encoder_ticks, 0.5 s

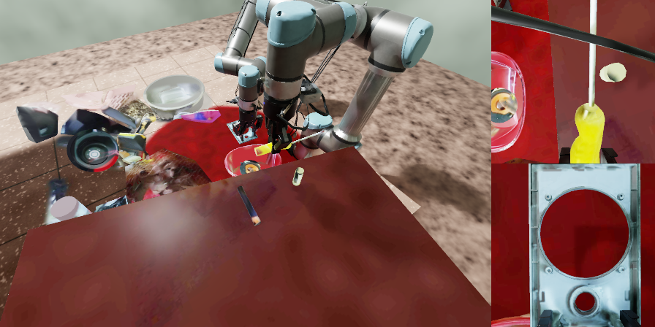R joints 124 -93 120 -117 -90 -48, 277 102 151, 0 0 -100, -99 12 0, 58. L joints 94 -99 83 -74 -90 24, 400 411 432, -1 0 -100, 33 94 -1, 28. Camera 693 720 874, -34 -53 -78, -84 55 0
3463,991,3413,718,1024,1497,58,3117,927,2990,1210,1021,2317,28

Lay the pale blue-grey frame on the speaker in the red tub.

3588,1096,3270,755,1022,905,18,3117,927,2990,1210,1021,2317,0
